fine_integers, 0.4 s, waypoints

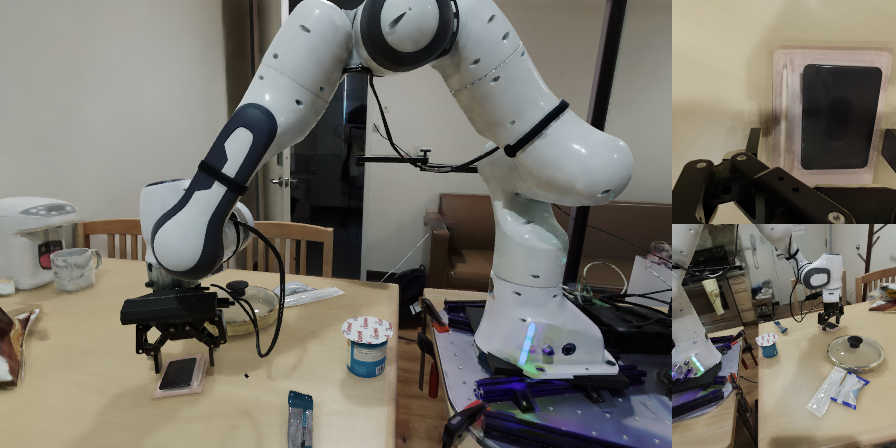R 603 108 10, -2 0 -100, 93 37 -2, 88. Camera 252 618 420, 14 -96 -23, -99 -15 2
60343,10786,990,-17552,-25837,205,8780

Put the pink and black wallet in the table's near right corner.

60809,10697,231,-17552,-25879,207,8727
